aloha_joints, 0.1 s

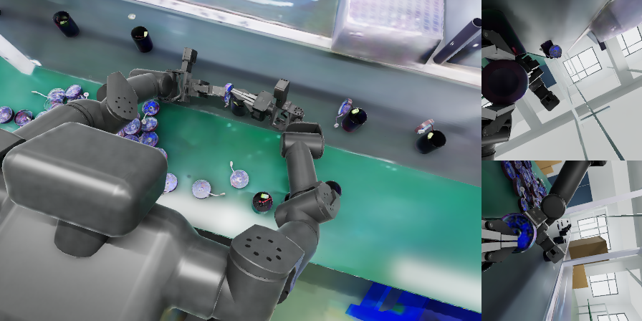R joints -37 -21 48 -49 -44 -13 63, 503 -21 86, 14 99 -6, 97 -15 -20, 3. L joints -58 4 -130 -10 141 20 -91, 494 8 91, 8 -97 21, -47 15 87, 60. Camera 54 -190 921, 28 9 -96, 34 -94 1
[-1.016, 0.069, -2.272, -0.166, 2.468, 0.345, -1.588, 0.56, -0.638, -0.358, 0.837, -0.854, -0.771, -0.224, 1.105, 0.03]

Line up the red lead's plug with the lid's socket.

[-1.015, 0.067, -2.272, -0.158, 2.467, 0.349, -1.587, 0.18, -0.640, -0.356, 0.835, -0.843, -0.771, -0.229, 1.114, 0.17]
